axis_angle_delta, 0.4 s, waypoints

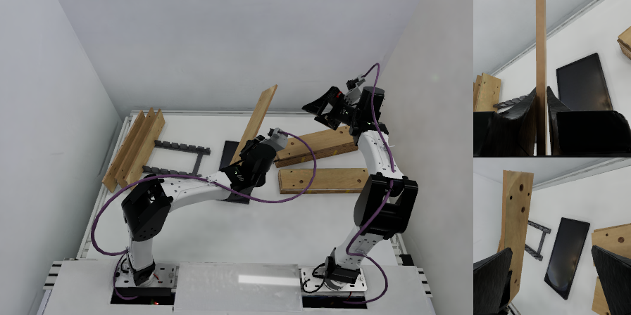R 485 -249 304, 75 60 -28, 21 -62 -76, 92. L 386 -36 256, 98 -6 -17, -15 -79 -59, 8. Camera -178 -6 972, 57 2 -82, 2 -100 -1

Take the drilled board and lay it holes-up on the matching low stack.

right position: -0.9 0.4 0.9; rotation: 0.75 -0.46 0.48 1.8; gripper: 9.2
left position: 0.1 -0.3 2.1; rotation: -0.42 -0.79 0.44 3.6; gripper: 0.0
